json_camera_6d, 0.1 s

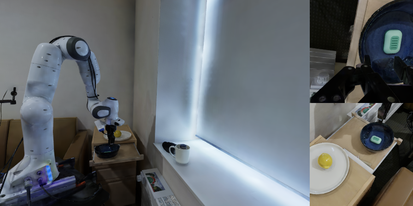R -323 298 1111, -12 95 29, -46 -31 83, 44. Camera 568, 2 -99 -13
{"arm": {"position": [-0.323, 0.298, 1.111], "rotation": [-0.879, 0.033, -0.475, -0.461, -0.311, 0.831], "gripper": 0.044}}

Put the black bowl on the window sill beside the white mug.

{"arm": {"position": [-0.318, 0.297, 1.083], "rotation": [-0.876, 0.041, -0.481, -0.463, -0.351, 0.814], "gripper": 0.038}}
